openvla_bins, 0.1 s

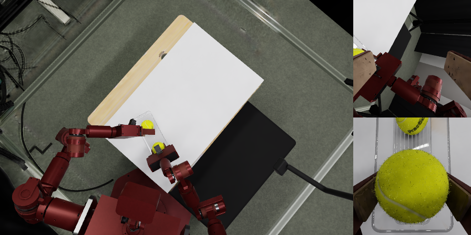R -88 156 1437, -22 -30 93, 87 -48 5, 60. L -123 63 1198, 83 5 55, 55 -13 -82, 74. Camera 1535, 0 -11 -99

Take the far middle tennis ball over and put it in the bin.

128 128 131 128 128 128 68 128 128 128 128 128 128 255
